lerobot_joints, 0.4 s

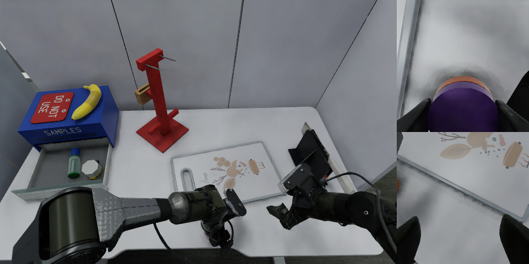R joints 6 56 -29 28 44 -53, 206 -212 150, 41 38 -83, 66 -75 -1, 69. L joints -64 114 -71 2 46 -2, 169 -43 28, 3 -7 -100, -90 -44 0, 56. Camera -11 -10 699, 63 2 -78, 1 -100 -2
{"right_j1.pos": 5.8, "right_j2.pos": 55.8, "right_j3.pos": -29.1, "right_j4.pos": 28.0, "right_j5.pos": 43.7, "right_j6.pos": -52.9, "right_grip.pos": 69, "left_j1.pos": -63.6, "left_j2.pos": 114.2, "left_j3.pos": -71.2, "left_j4.pos": 2.1, "left_j5.pos": 45.9, "left_j6.pos": -1.9, "left_grip.pos": 56}

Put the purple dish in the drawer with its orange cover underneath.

{"right_j1.pos": 5.8, "right_j2.pos": 55.8, "right_j3.pos": -29.1, "right_j4.pos": 28.0, "right_j5.pos": 43.7, "right_j6.pos": -52.9, "right_grip.pos": 70, "left_j1.pos": -60.2, "left_j2.pos": 101.2, "left_j3.pos": -64.8, "left_j4.pos": 1.3, "left_j5.pos": 53.3, "left_j6.pos": 1.6, "left_grip.pos": 15}
